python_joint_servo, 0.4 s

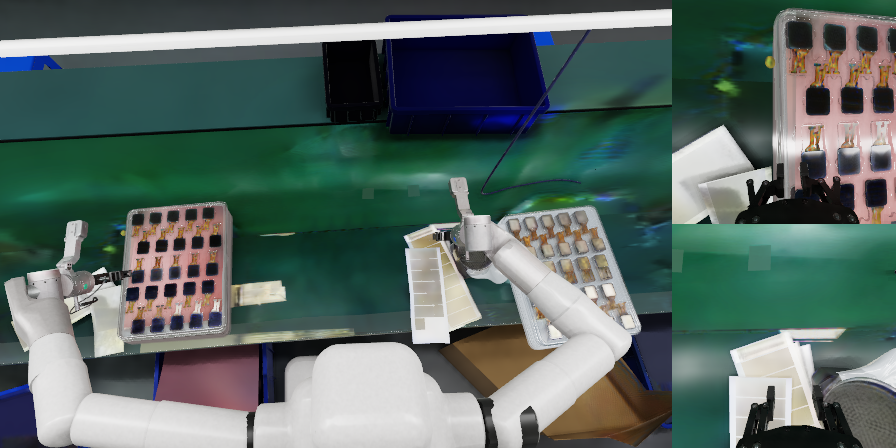R joints 60 60 -70 -99 130 46 -60, 472 -287 102, 34 1 -94, 1 -100 -1, 43. L joints 71 101 -44 -54 -79 44 -43, 406 630 103, 38 -15 -91, 5 -98 18, 18. Camera 48 57 1271, 38 -2 -93, -5 -100 0
right.servo_j([1.046, 1.039, -1.225, -1.734, 2.268, 0.799, -1.041])
right.gripper.move(0.043)
left.servo_j([1.231, 1.756, -0.777, -0.942, -1.372, 0.768, -0.750])
left.gripper.move(0.018)

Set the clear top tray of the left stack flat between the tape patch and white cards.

right.gripper.move(0.042)
left.servo_j([1.268, 1.771, -0.771, -0.927, -1.402, 0.739, -0.742])
